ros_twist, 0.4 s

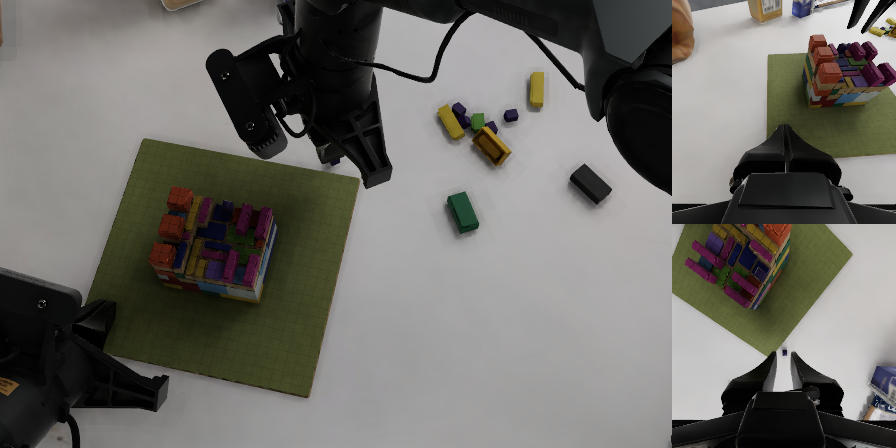R 357 -76 48, -1 8 -100, 99 15 0, 18. L 271 132 13, 62 -40 -68, -54 -84 0, 0. Camera 8 -3 688, 39 -9 -92, -27 -96 -2

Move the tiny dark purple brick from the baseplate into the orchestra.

right_twist: {linear: {x: 0.004, y: -0.007, z: -0.014}, angular: {x: -0.01, y: 0.00, z: 0.06}}
right_gripper: {position: 0.019}
left_twist: {linear: {x: 0.000, y: 0.000, z: 0.001}, angular: {x: 0.00, y: 0.00, z: 0.00}}
left_gripper: {position: 0.000}
